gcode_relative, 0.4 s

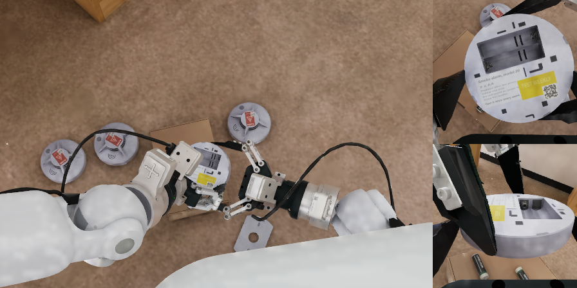R 361 20 215, 49 85 -16, 86 -45 27, 97. L 358 19 215, 35 -47 -81, -73 -68 8, 97. Camera 102 37 1192, 30 -5 -95, -16 -99 0

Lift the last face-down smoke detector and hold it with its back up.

T1 G91 G1 X3.0 Y4.7 Z-0.7 A-0.1 B0.0 C-0.1 S57.7
T2 G91 G1 X0.1 Y0.3 Z-0.2 A0.0 B0.0 C0.0 S55.7
